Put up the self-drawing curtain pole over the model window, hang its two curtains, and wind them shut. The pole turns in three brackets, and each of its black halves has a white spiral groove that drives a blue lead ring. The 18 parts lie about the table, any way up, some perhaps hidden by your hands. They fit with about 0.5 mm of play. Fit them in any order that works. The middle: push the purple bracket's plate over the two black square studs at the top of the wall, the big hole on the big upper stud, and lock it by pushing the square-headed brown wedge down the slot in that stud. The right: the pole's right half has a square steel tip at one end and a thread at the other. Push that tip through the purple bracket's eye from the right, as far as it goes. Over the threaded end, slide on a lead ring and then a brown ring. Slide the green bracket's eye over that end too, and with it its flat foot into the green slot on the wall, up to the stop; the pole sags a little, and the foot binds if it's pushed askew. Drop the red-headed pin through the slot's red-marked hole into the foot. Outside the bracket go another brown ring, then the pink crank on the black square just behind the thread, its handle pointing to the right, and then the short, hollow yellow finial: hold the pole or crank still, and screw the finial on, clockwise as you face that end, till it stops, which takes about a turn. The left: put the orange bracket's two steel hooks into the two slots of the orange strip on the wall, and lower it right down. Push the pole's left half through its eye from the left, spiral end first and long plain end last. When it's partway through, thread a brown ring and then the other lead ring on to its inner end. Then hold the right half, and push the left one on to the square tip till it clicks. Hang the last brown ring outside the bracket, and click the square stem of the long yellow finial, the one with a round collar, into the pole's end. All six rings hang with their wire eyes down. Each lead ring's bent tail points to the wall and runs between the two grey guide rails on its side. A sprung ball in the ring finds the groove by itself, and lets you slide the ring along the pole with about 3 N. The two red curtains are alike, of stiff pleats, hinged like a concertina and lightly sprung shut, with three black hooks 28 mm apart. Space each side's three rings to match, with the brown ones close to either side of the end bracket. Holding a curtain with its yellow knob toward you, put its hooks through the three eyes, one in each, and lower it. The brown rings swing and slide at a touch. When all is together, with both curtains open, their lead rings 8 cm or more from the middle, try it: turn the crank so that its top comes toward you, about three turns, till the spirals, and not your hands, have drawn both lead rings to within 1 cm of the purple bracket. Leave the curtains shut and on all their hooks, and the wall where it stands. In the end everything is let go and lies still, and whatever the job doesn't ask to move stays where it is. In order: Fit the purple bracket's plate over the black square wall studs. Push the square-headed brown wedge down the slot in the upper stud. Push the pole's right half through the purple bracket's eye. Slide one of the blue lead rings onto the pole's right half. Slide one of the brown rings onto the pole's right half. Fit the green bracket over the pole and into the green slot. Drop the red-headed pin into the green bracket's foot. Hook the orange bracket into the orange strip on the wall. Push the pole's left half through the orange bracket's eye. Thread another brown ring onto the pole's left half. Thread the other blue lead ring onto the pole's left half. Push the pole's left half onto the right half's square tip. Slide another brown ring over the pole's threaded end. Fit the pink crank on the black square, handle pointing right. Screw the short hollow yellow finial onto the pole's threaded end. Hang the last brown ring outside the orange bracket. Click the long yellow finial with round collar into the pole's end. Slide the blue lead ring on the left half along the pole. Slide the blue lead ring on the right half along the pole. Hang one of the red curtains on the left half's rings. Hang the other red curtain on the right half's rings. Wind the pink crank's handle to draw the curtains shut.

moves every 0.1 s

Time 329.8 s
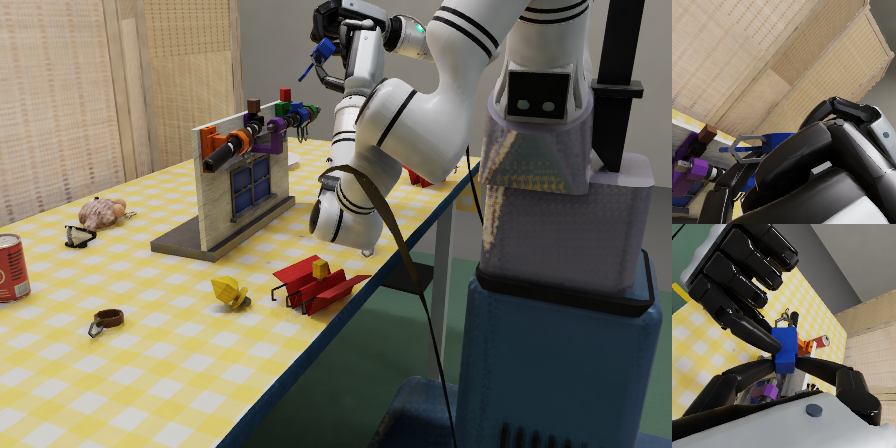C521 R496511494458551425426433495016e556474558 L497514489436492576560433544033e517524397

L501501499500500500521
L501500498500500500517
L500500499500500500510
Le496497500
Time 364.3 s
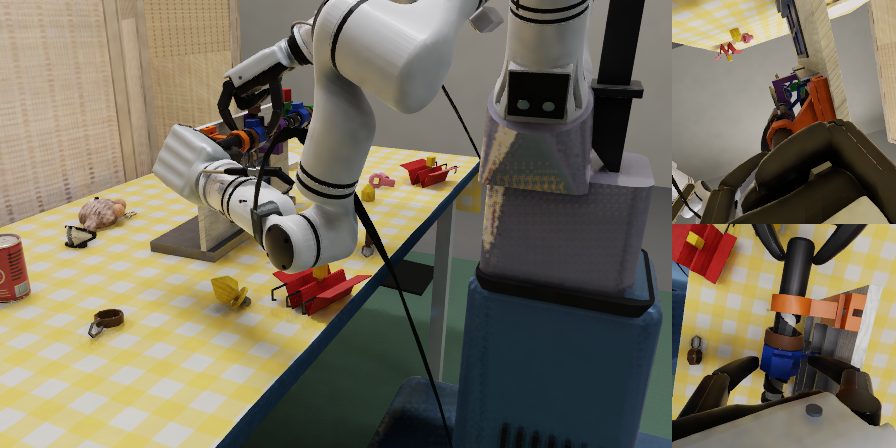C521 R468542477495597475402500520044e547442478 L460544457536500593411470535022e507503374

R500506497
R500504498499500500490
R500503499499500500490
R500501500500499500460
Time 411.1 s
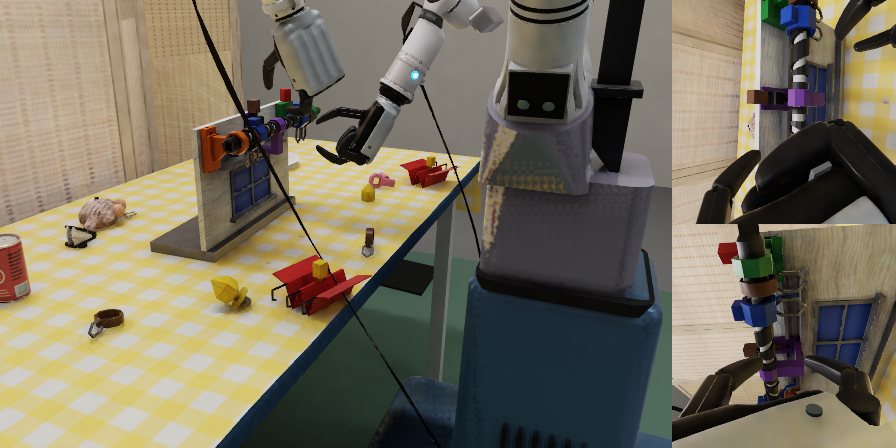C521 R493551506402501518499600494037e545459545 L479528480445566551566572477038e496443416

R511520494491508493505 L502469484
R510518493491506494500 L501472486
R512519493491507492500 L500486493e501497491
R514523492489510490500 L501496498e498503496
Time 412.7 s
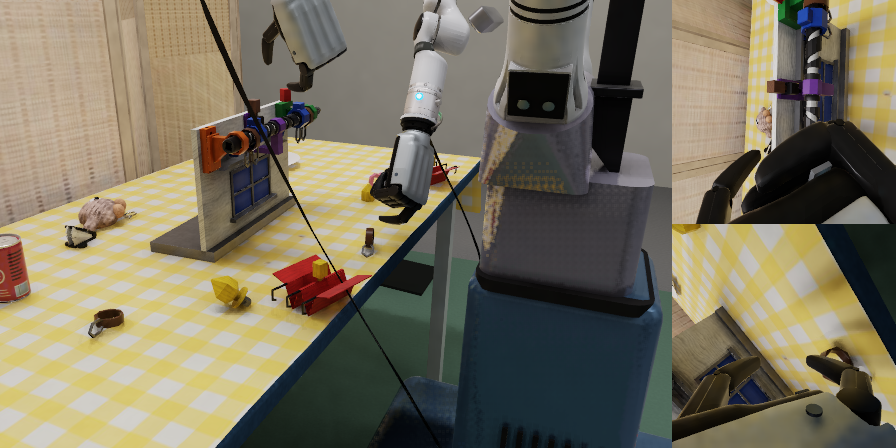C521 R519577489442570542522563425041e551477554 L479519476445566551566572477038e497439412

R507506488485510493505
R505506489485510493505
R503505490485510494500
R501504490484510495500e510509507
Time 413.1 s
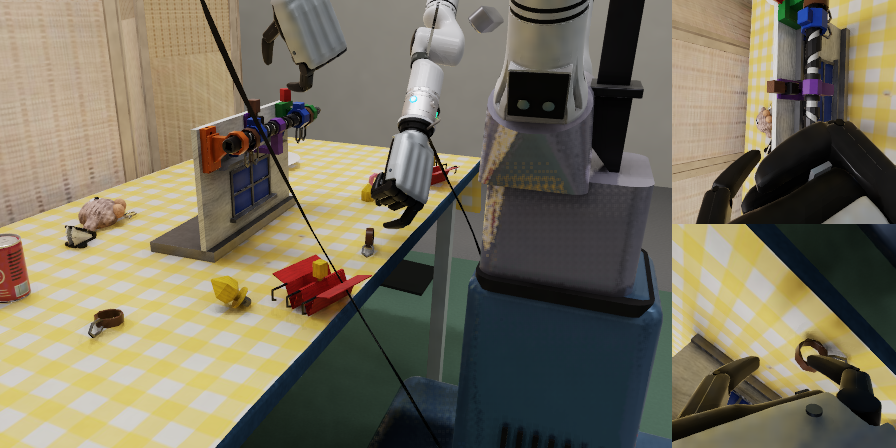C521 R521579484454583532515543411042e555480557 L479519476445566551566572477038e497439412

R500504491484510496500
R499503492483510496500
R499502494483509496500
R498501496484508496500
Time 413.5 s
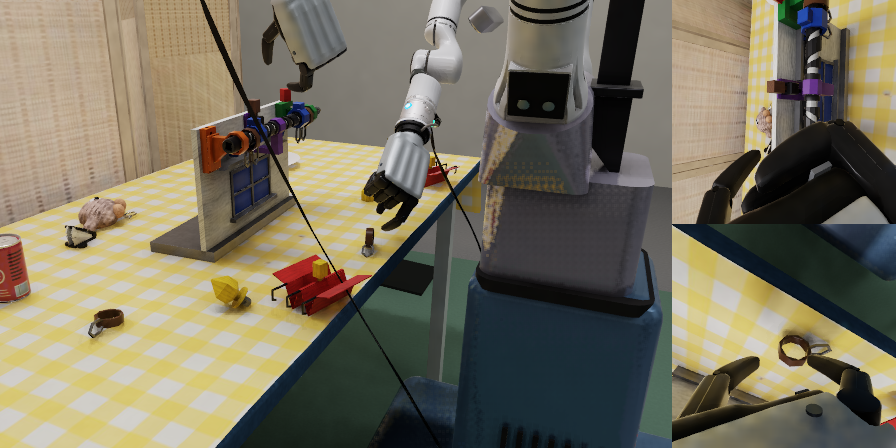C521 R520580481463591517503520402042e558483558 L479519476445566551566572477038e497439412

R497500498483508497500
R496499499483507497500e508515502
R497499500483507497500
R496497501483506498500
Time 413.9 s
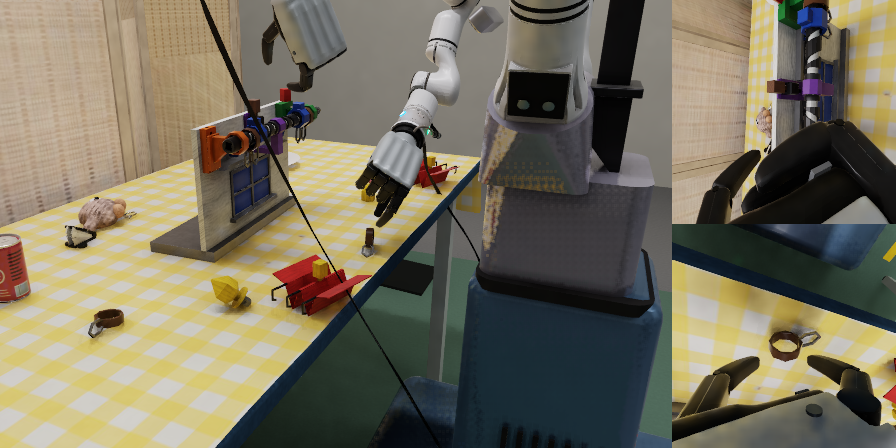C521 R518579480469595497492494400042e560489559 L479519476445566551566572477038e497439412

R497497502483506497500
R496496503483506497500
R499498502490503499500
hold
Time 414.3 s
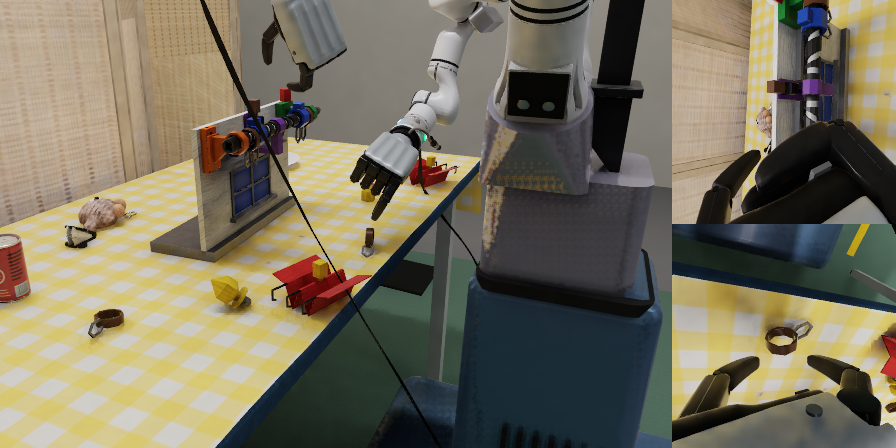C521 R517578481471594482485477404042e563495558 L479519476445566551566572477038e497439412

hold
hold
hold
R498508499
R495515497
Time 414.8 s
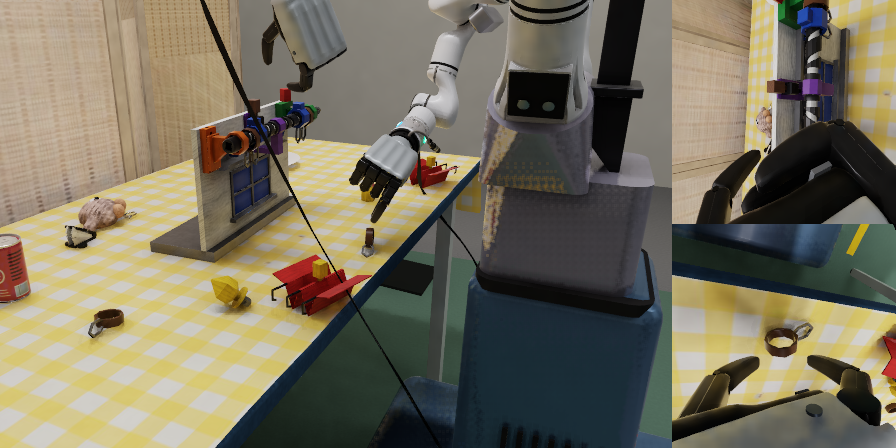C521 R517580481470594482485477404042e563497556 L479519476445566551566572477038e497439412

R495518496
R495516496
R496513496
R497509497
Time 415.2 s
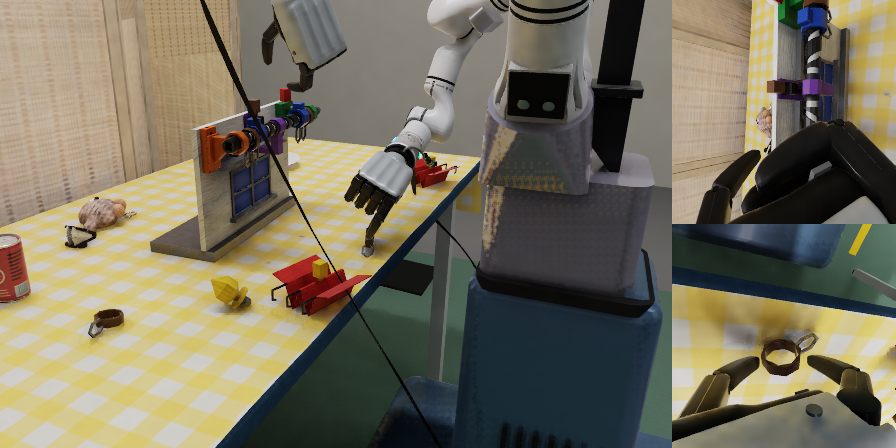C521 R515586480470594482485477404042e562503552 L479519476445566551566572477038e497439412

R499505498500500500490
R499503499500500500490
R499502499500500499460
R500501500500500499463
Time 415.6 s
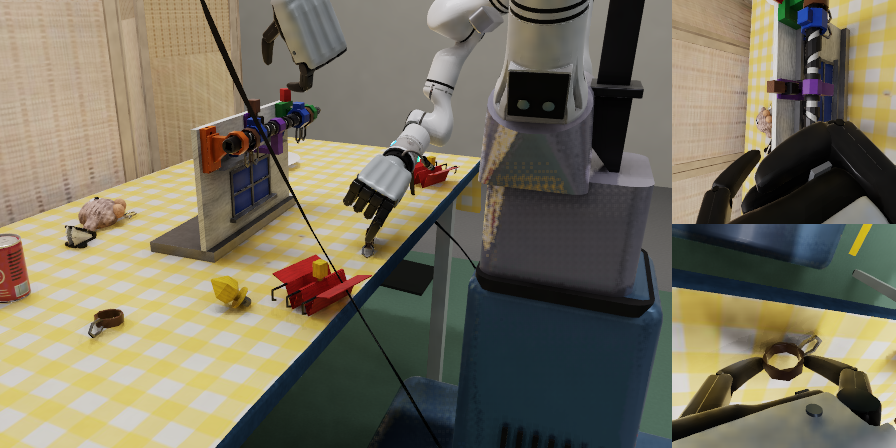C521 R514588479471594482485477404033e562504551 L479519476445566551566572477038e497439412

R500500500500500500471
R500500500500500500471
R500500500500500500471
R500496500
R500493500
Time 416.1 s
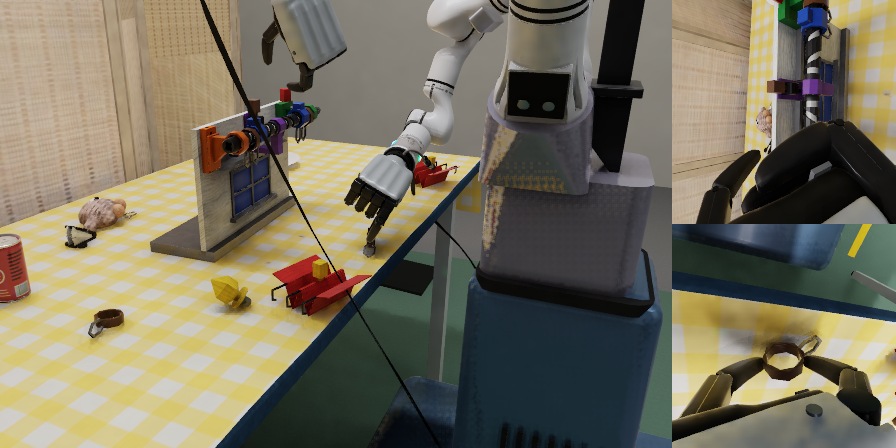C521 R515587479471594481486477404033e561503552 L479519476445566551566572477038e497439412

R498485501
R497479501
R497476501
R498477502
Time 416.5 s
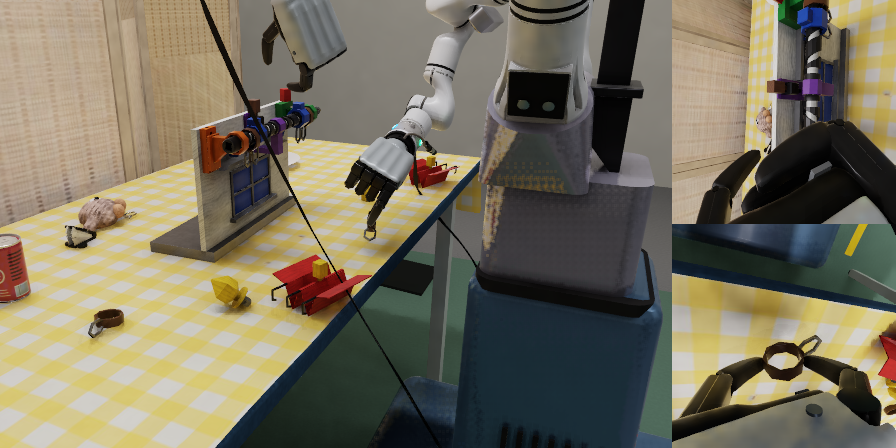C521 R515579479471594481485476404033e561497556 L479519476445566551566572477039e497439412

R498486502
R498495501
hold
R498499501
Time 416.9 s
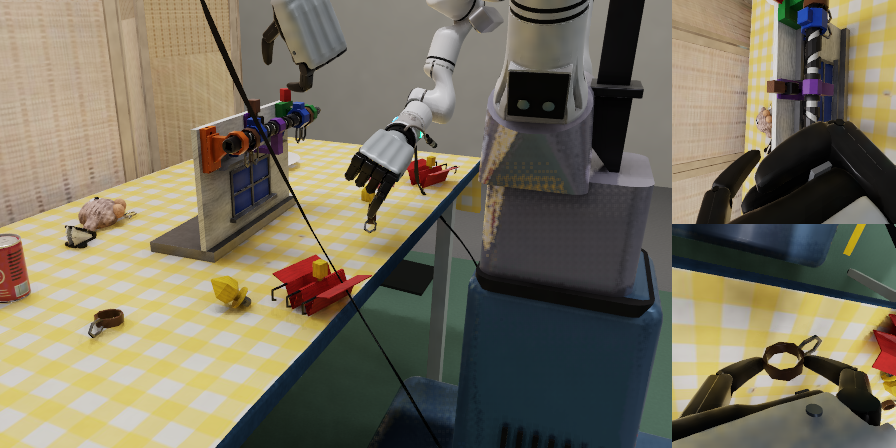C521 R515577479471594482485477404033e561494557 L479519476445566551566572477039e497439412

R498499502
R498499501
R498499501
R498499501
R498499501
R498499501
R498499501
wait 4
R497501506497505494490
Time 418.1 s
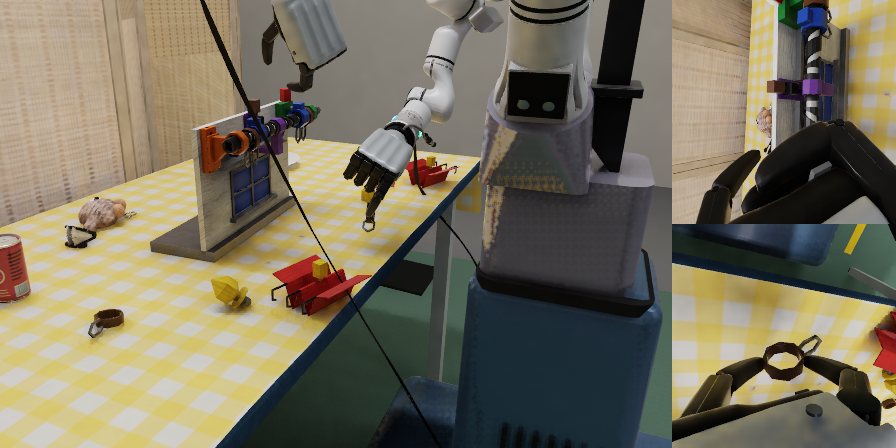C521 R514576479473594481484476404033e561494557 L479519476445566551566572477039e497439412

R494503511494510489490
R491504516494512488490
R493503515494512487490
R493503515493512488490
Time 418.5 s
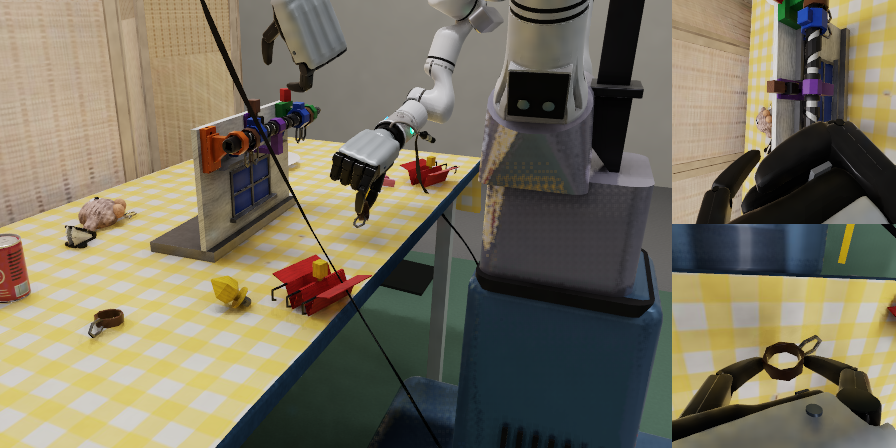C521 R511577485487596475463472411033e562494558 L479519476445566551566572477039e497439412

R492504516493513488490
R493504515493512487490
R493504515494512487490
R493504517494512488490
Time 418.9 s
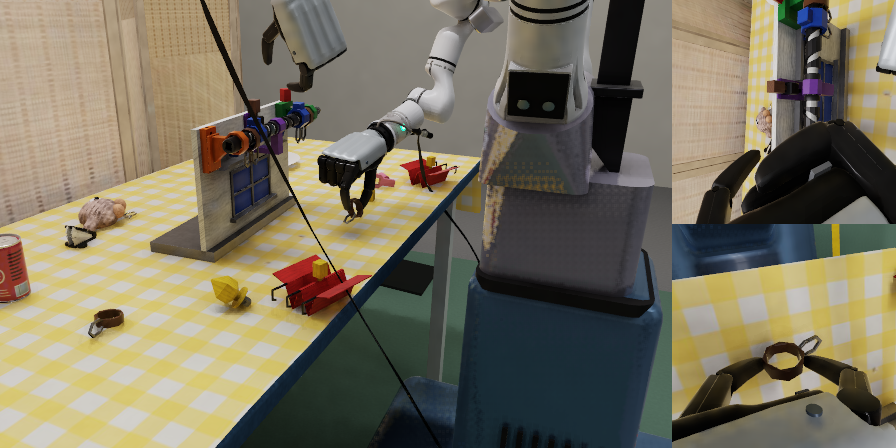C521 R508578491500594466442472423033e564494559 L479519476445566551566572477039e497439412

R493504516493512487490
R493504517494512488490
R493505517494512488490
R494504517493512487490
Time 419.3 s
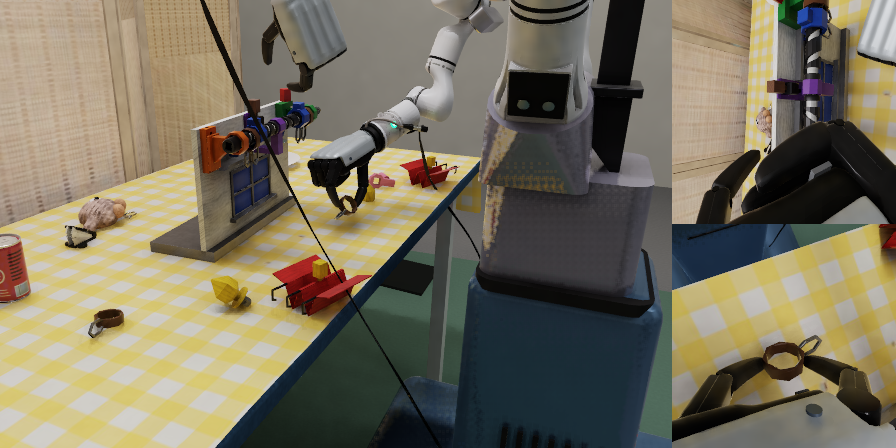C521 R505579497511588454425477438033e564494559 L479519476445566551566572477039e497439412

R494504517494512487490
R494504517494512488490
R495503515494512488490
R495504516494513488490
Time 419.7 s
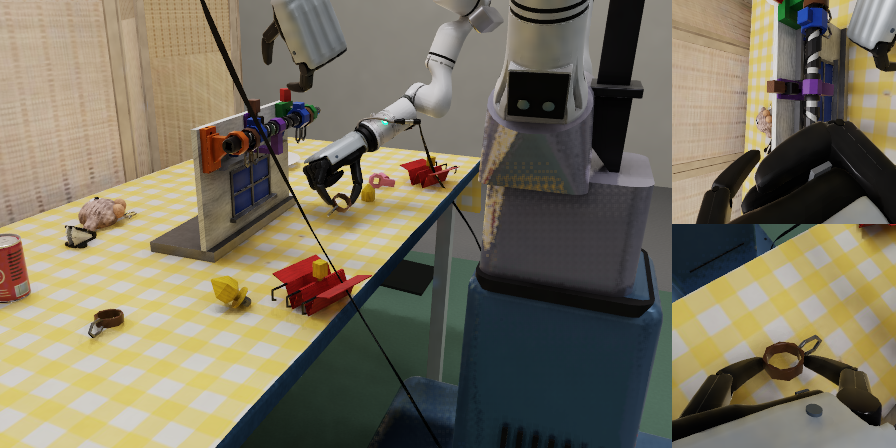C521 R502580503517580443412487455033e564492560 L479519476445566551566572477039e497439412

R495503516493513488490
R494502516493512488490e494492499
R494502516494512488490e493491499
R495501516494513488490
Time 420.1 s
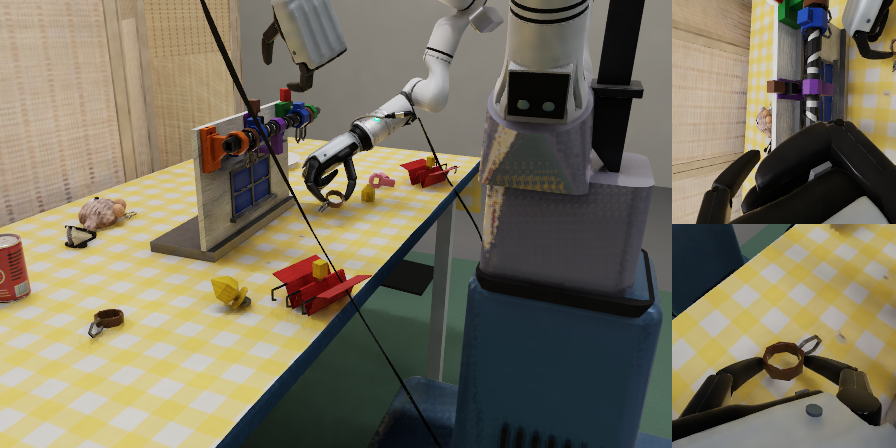C521 R500580509519570431404499474033e563489560 L479519476445566551566572477039e497439412

R496501515493513488490
R495500514493513488490
R495499514494512488490
R495498514494513489490
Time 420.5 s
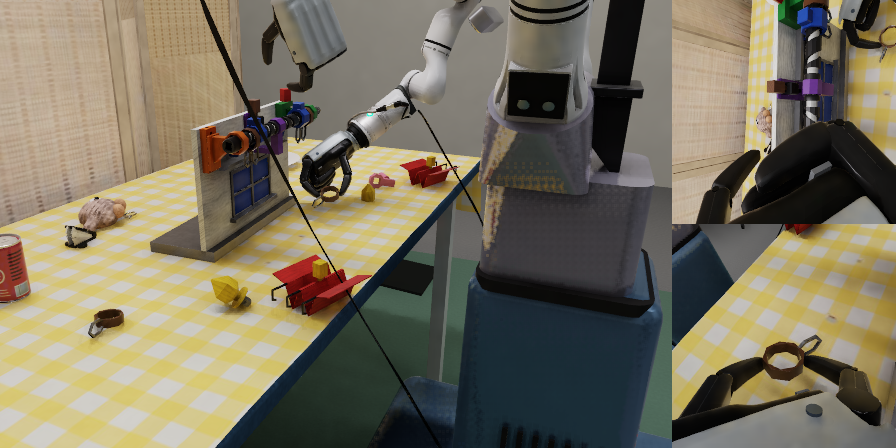C521 R497580515515559420401515492033e562485561 L479519476445566551566572477039e497439412

R496498514494513489490
R496497513492513489490
R495497513493513489490
R497498514494513489490
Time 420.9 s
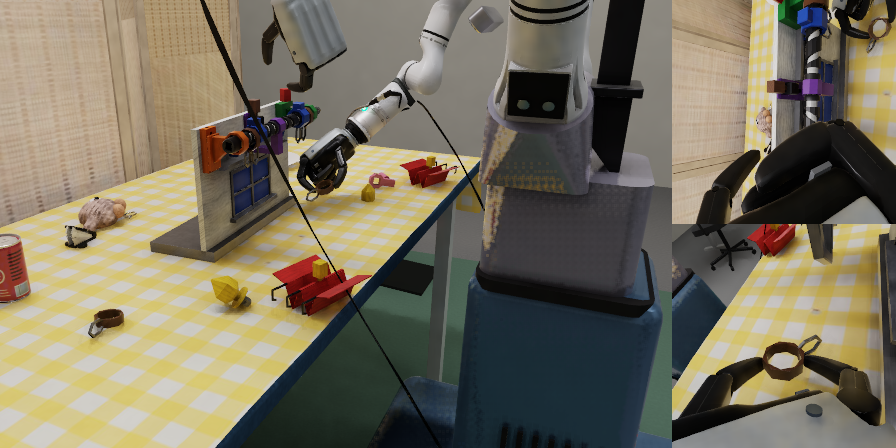C521 R495578520507547412405531509033e562481562 L479519476445566551566572477039e497439412

R497497513494513489490
R496496512494514489490
R497496512494514489490
R497495511493514489490
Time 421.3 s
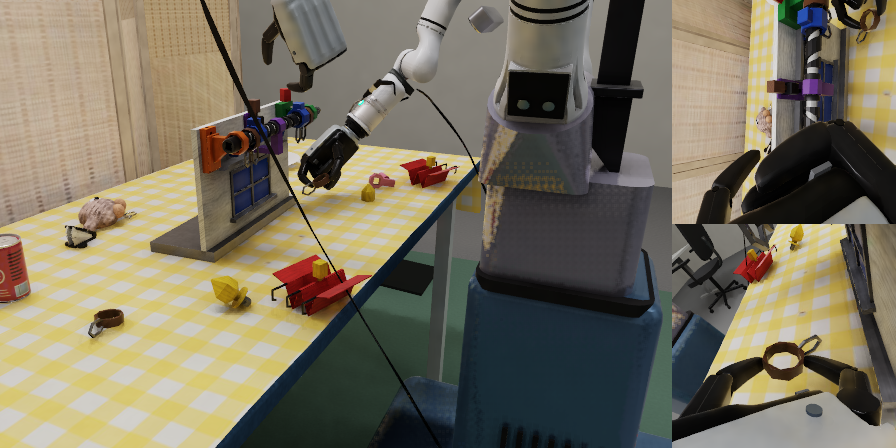C521 R493576525494537407416548524033e561476562 L479519476445566551566572477039e497439412

R497495511494514490490
R497495510494514490490
R497494510493514490490e495486497
R498494510495513490490e495485497
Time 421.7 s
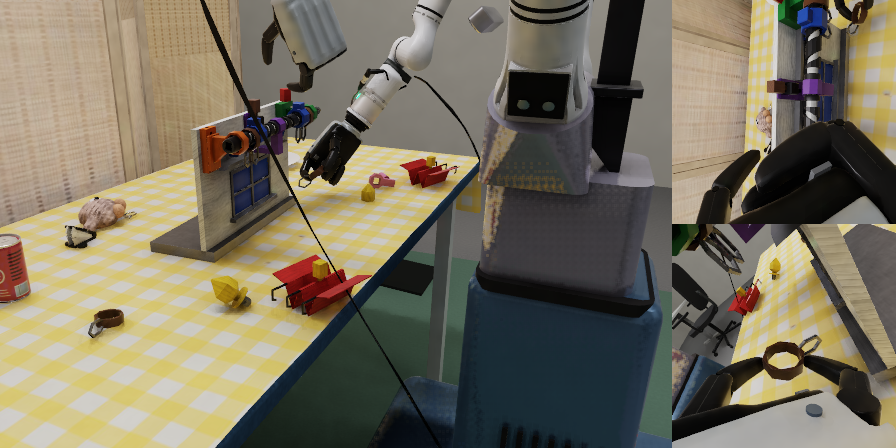C521 R492573529479529407430562535033e560471562 L479519476445566551566572477039e497439412

R500495511496513490490
R499494510494515490490
R498494509494514491490
R499494509494515490490
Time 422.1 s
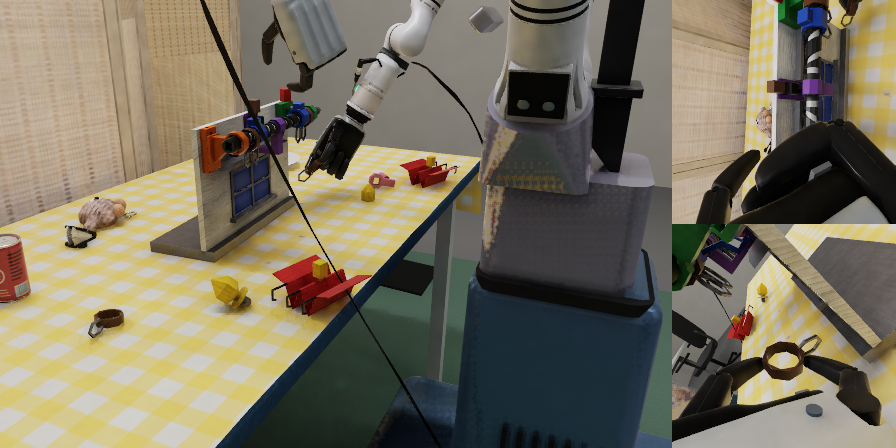C521 R491571533463525411448574543033e562467563 L479519476445566551566572477039e497439412

R500493509493516490490
R500492508494515491490
R500492508494515491490
R500492507494515491490
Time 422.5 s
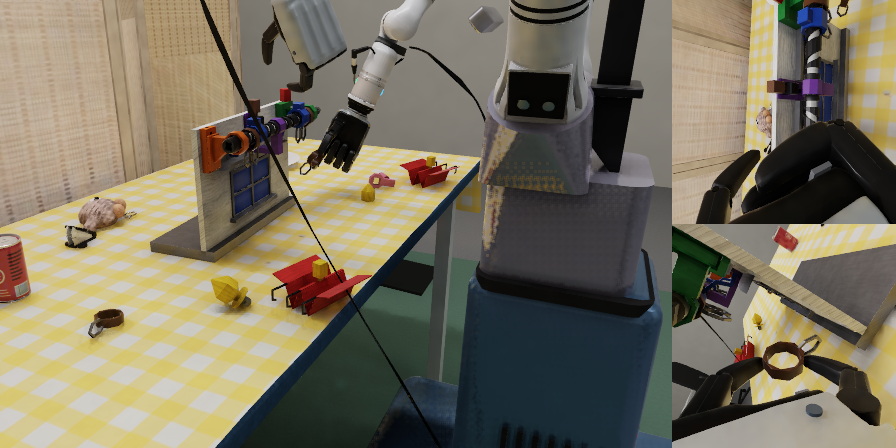C521 R491568537446523419470584544033e563463563 L479519476445566551566572477039e497439412

R500492508494516491490
R500491508494515491490
R500491507494515491490
R500491507494516491490
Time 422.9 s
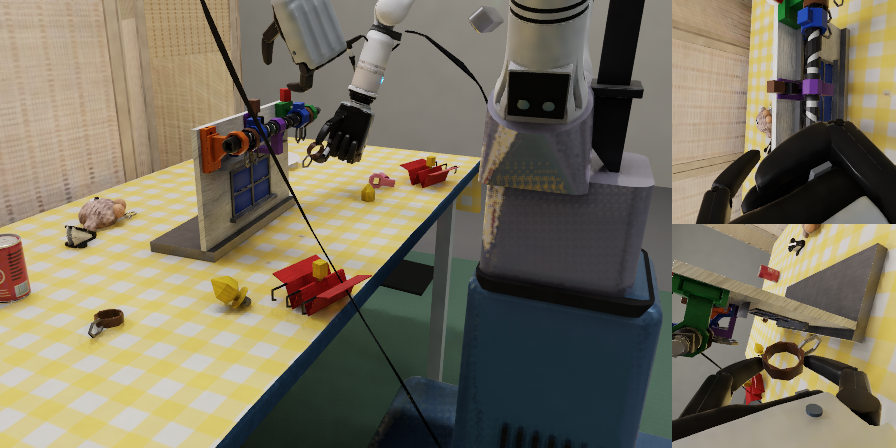C521 R491564540432524431492591540033e562459562 L479519476445566551566572477039e497439412

R500491507495516491490
R501490507495516491490
R501490506495515492490
R502490506494516492490
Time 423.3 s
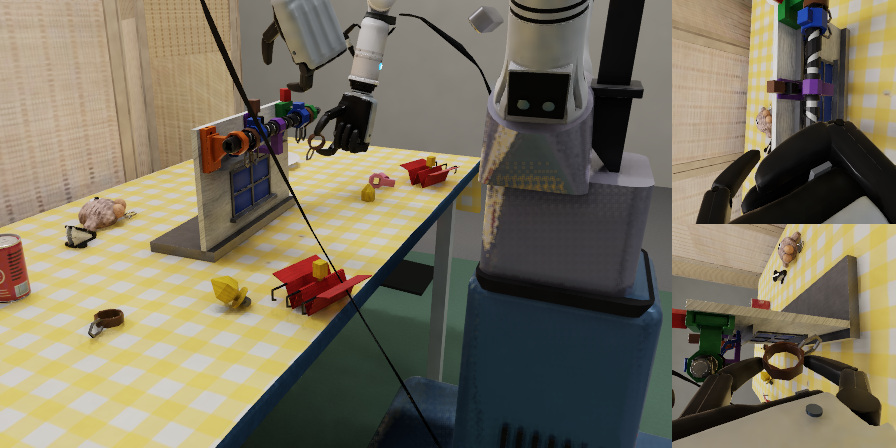C521 R491560542420529447512594532033e561455560 L479519476445566551566572477039e497439412

R501489505494516492490
R501489504495516492490e495489492
R501489504495516492490
R503489505495516492490
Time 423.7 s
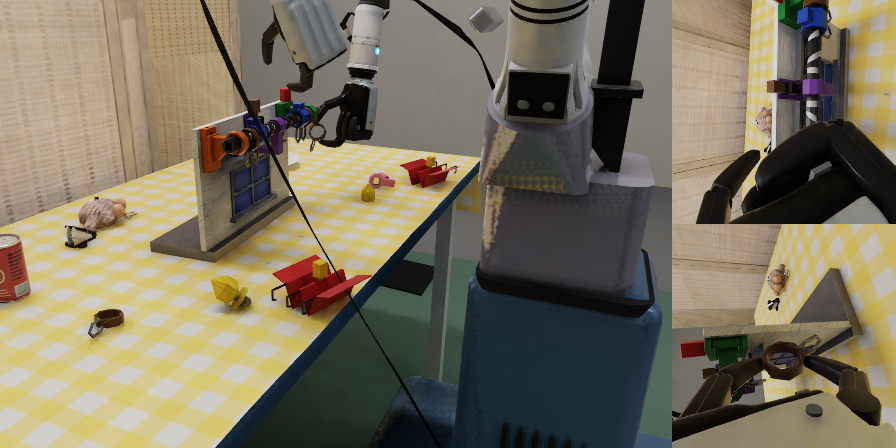C521 R492555543413535465530594519033e559452557 L479519476445566551566572477039e497439412

R503489505495516492490
R502489503495516492490
R502489502495516492490
R503488501495516492490
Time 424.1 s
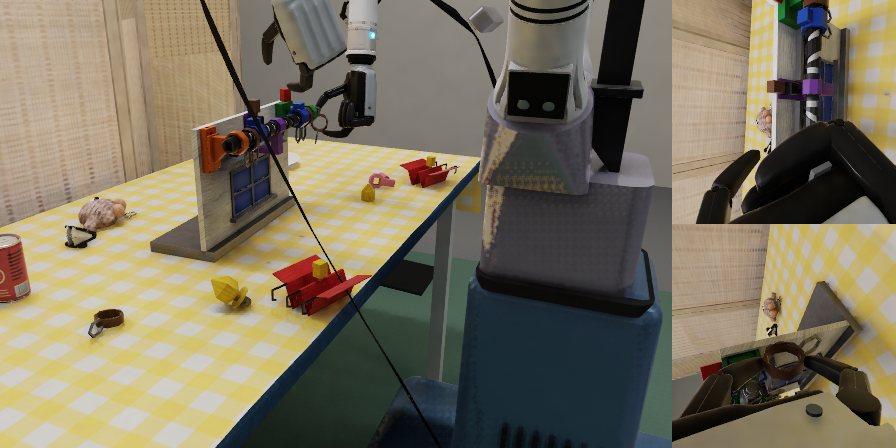C521 R493551544411543484543590502033e558449555 L479519476445566551566572477039e497439412

R503487501495516492490
R502487501495516492490
R502487500495516492490
R500492497496510495490
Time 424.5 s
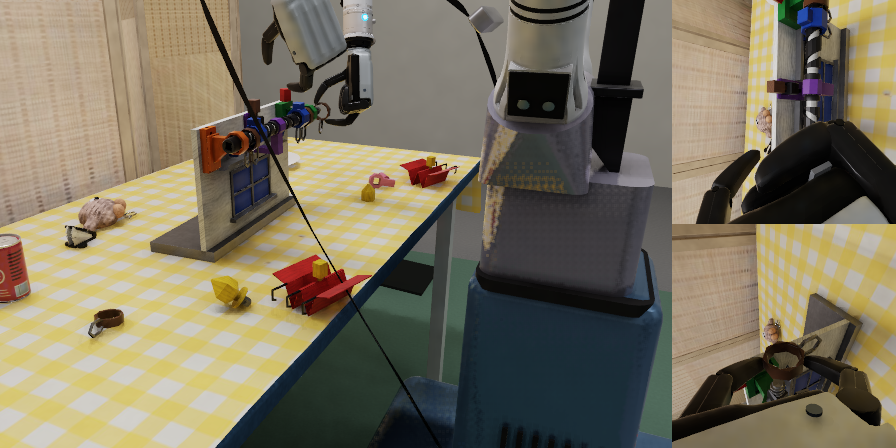C521 R493545544415552501551585485033e557447553 L479519476445566551566572477039e497439412

R499496494498504498490
R499499494499504498490
R499498493499503498490
R499499494499503498490
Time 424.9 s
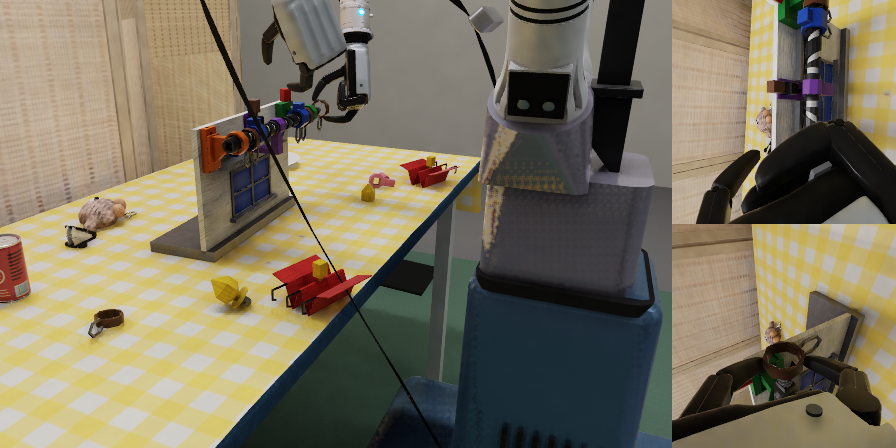C521 R493544541416554504552583480033e556447552 L479519476445566551566572477039e497439412

R499500496499502498490
hold
hold
hold
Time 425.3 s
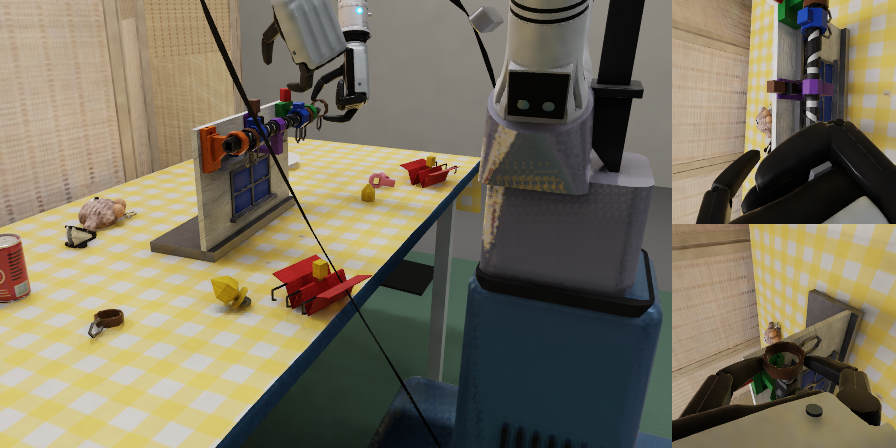C521 R492544541417555505553582479033e555447551 L479519476445566551566572477039e497439412

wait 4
R499500497
R498500494500501500490
R497500492
R497500491
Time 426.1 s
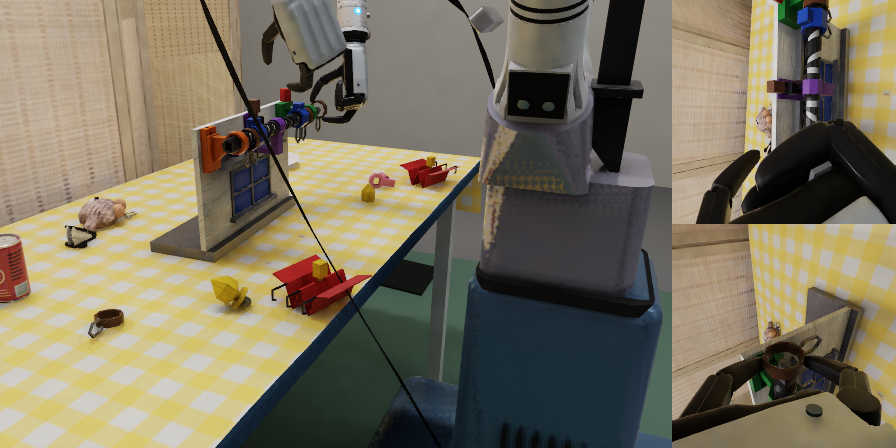C521 R492544538417555506553582478033e554447550 L479519476445566551566572477039e497439412

R497500491
R496500491
R496500491
R497500492
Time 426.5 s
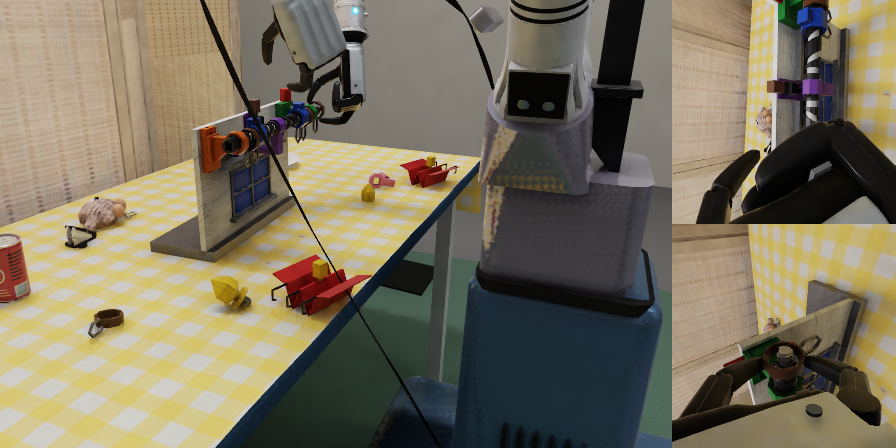C521 R490543535417555506553582478033e553446549 L479519476445566551566572477039e497439412

R498500494
R497501494
R497501494
R497500495
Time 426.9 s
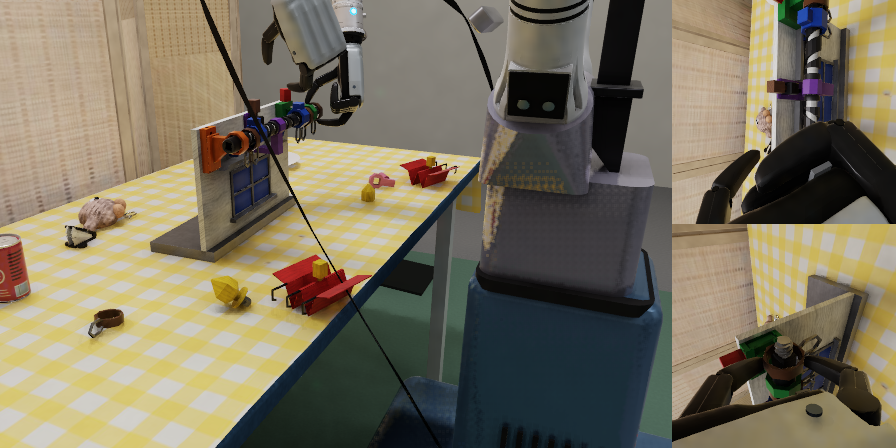C521 R490544532417556505553582478033e552446548 L479519476445566551566572477039e497439412

R498500497
hold
hold
hold
R499500498
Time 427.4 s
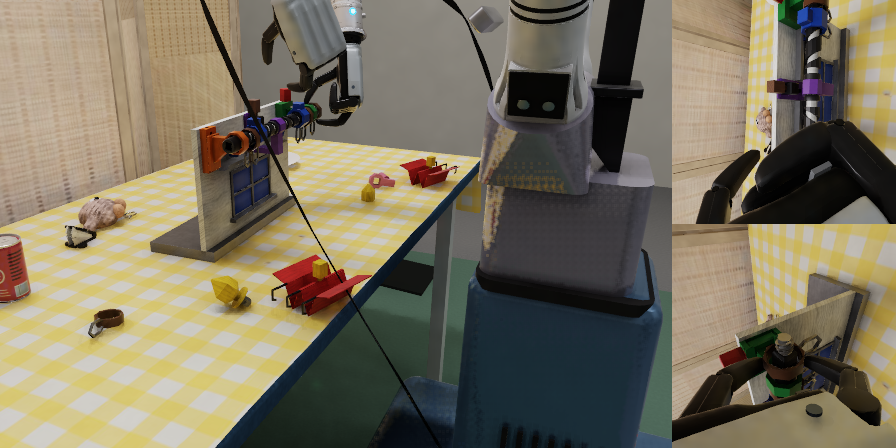C521 R489544532417555506553582478033e551446548 L479519476445566551566572477039e497439412

R498500496
R498500494
R498500494
R498500496
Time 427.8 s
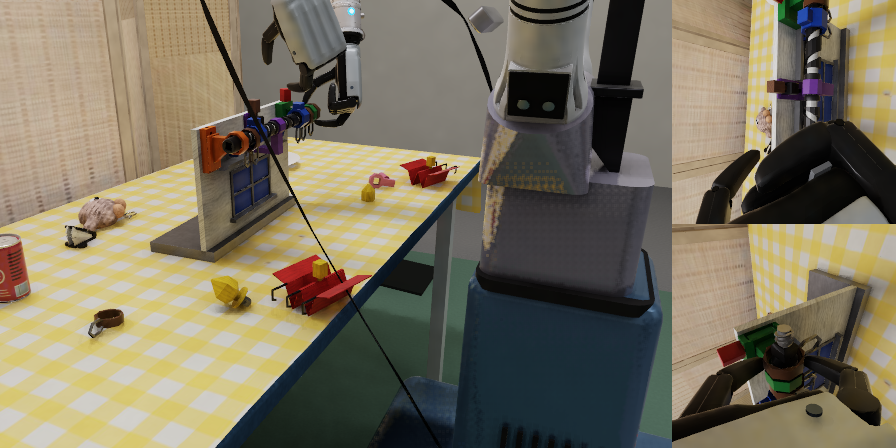C521 R488544530417555506553582478033e551446547 L479519476445566551566572477039e497439412

hold
hold
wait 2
R500500500500500500514
R500500501500500500507
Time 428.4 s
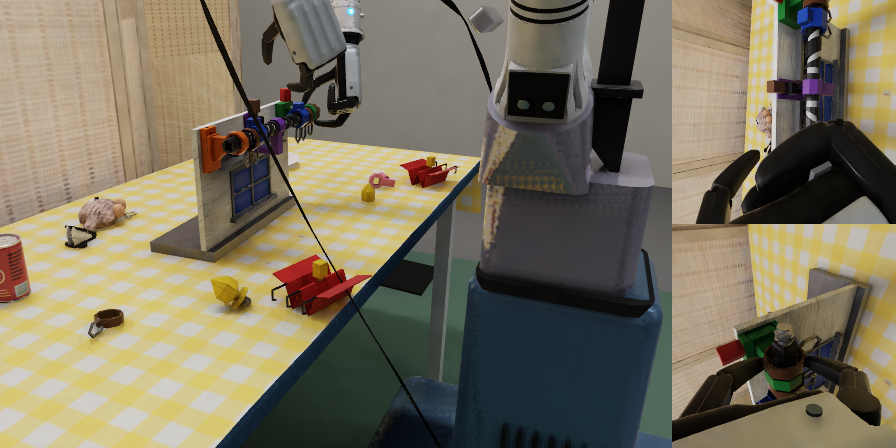C521 R488544530417555506553582478033e551446547 L479519476445566551566572477039e497439412

hold
hold
hold
hold
R502499500500500500515
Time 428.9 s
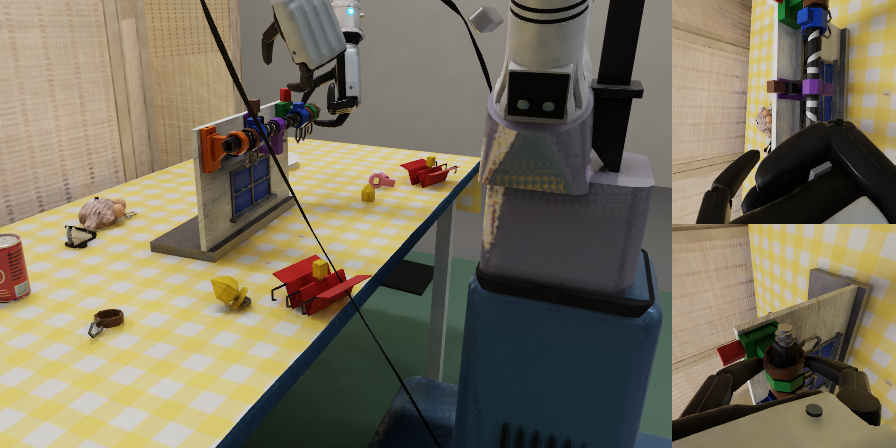C521 R488544529417555505553582478035e551446547 L479519476445566551566572477039e497439412

R502499500500500500515
R501498501500500500508
hold
R504496501
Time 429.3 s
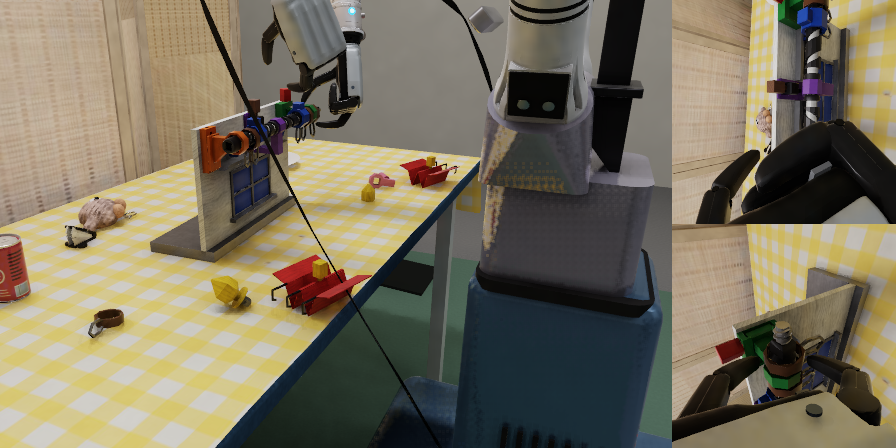C521 R489543529417556505554582479042e552445547 L479519476445566551566572477039e497439412

R509492500
R518486500
R524482500
R515488500
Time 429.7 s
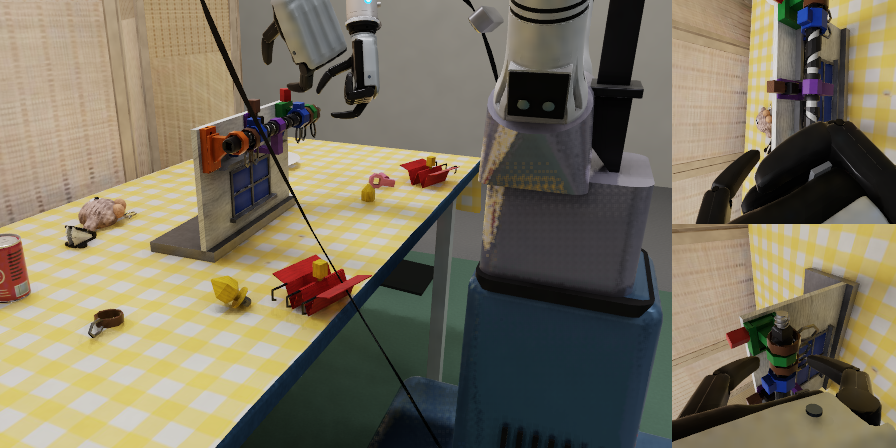C521 R497539529417556505554581479042e557440549 L479519476445566551566572477039e497439412

R503495500
R498498500
hold
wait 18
R503505505498508497500
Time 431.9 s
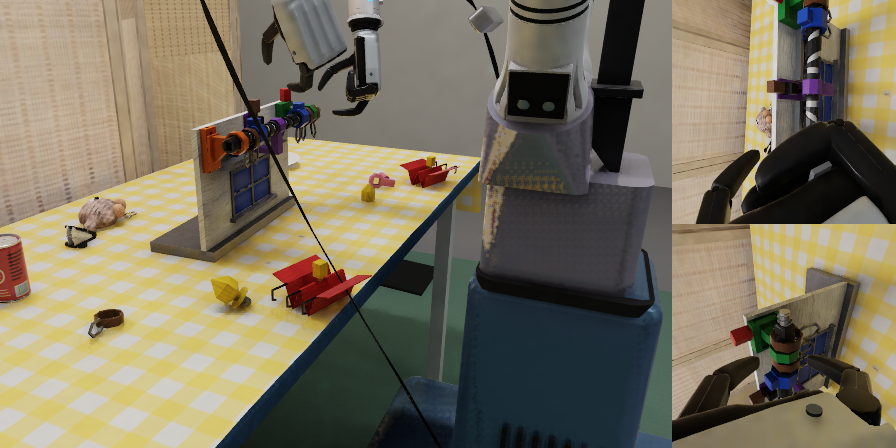C521 R497538529417556507553581477042e558439549 L479519476445566551566572477040e497439412

R506510509496515495500
R510515511495517493500
R509515511495518493500
R509515511495517493500
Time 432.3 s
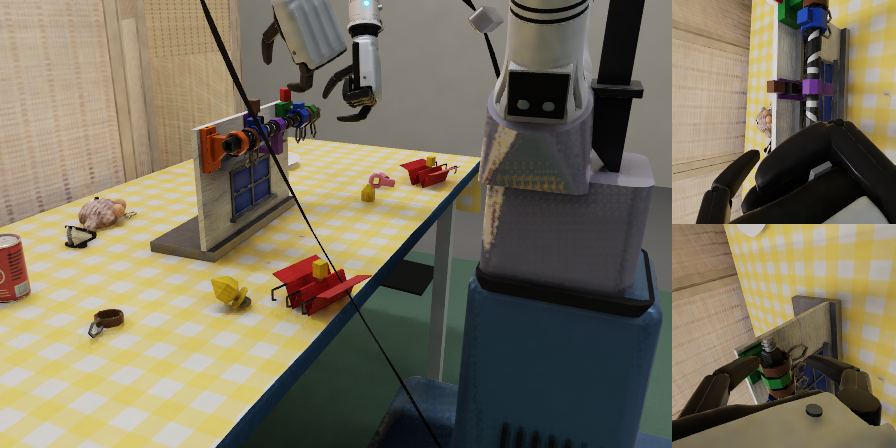C521 R499542533426564523551575458043e558441551 L479519476445566551566572477040e497439412

R509515510494517494500
R510514510494518493500
R509514511495518493500
R509514510495517493500
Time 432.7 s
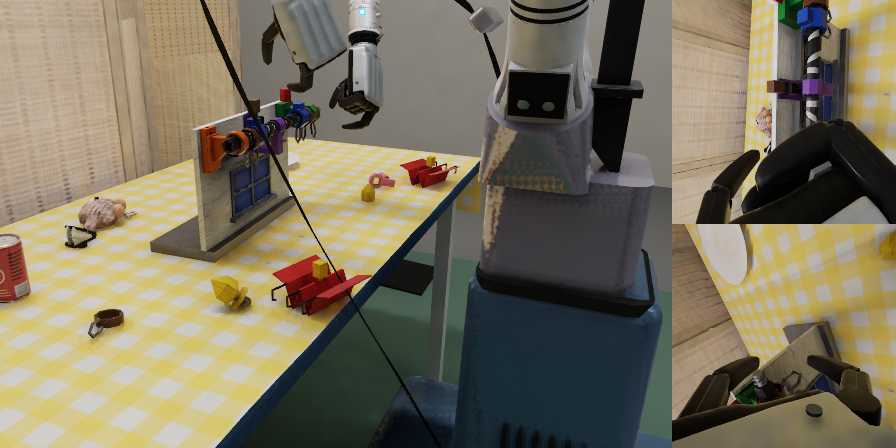C521 R502547538440572535544566439043e558445554 L479519476445566551566572477040e497439412

R510514510495517493500
R510514510495517494500
R510514510495517494500
R509514510495518493500
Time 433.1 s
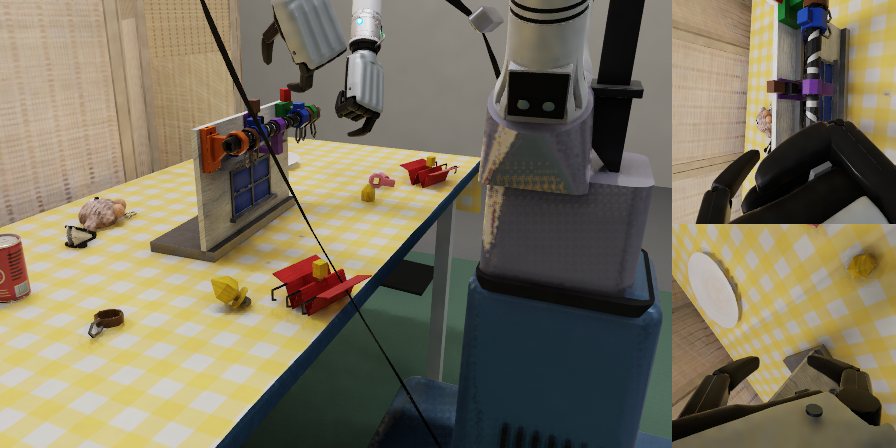C521 R506552542457579543532558425043e559449556 L479519476445566551566572477040e497439412

R509514510495518493500
R510514509495517494500
R510513510495517494500
R509513510495517493500e499509503
